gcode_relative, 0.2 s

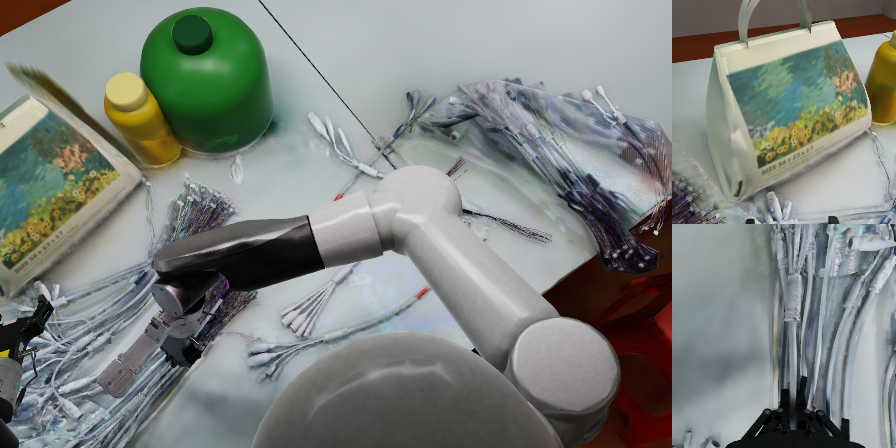R 370 162 89, -7 42 -90, 96 27 5, 6. L 567 317 169, 78 -24 -58, -29 -96 0, 69. Camera 108 2 1091, 28 -20 -94, -59 -81 0

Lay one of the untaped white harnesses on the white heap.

T1 G91 G1 X3.7 Y26.8 Z-3.0 A-0.1 B-0.2 C-1.3 S0.0
